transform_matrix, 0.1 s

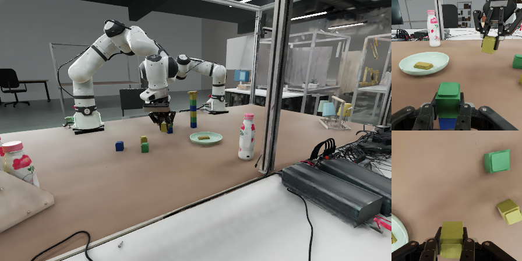R 498 -214 94, -17 16 -97, -59 -81 -3, 32. L 323 -109 56, 96 0 -29, 0 -100 0, 32. Camera 1441 -610 386, -81 51 -29, 53 85 0
right matrix: 0.790 -0.588 -0.175 0.498 -0.566 -0.808 0.162 -0.214 -0.237 -0.029 -0.971 0.094; gripper: 0.032
left matrix: 0.288 -0.001 0.958 0.323 -0.002 -1.000 -0.001 -0.109 0.958 -0.002 -0.288 0.056; gripper: 0.032

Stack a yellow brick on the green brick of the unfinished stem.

right matrix: 0.869 -0.446 -0.217 0.459 -0.424 -0.895 0.139 -0.199 -0.256 -0.029 -0.966 0.113; gripper: 0.000
left matrix: 0.292 0.000 0.956 0.323 -0.001 -1.000 0.001 -0.109 0.956 -0.001 -0.292 0.052; gripper: 0.000
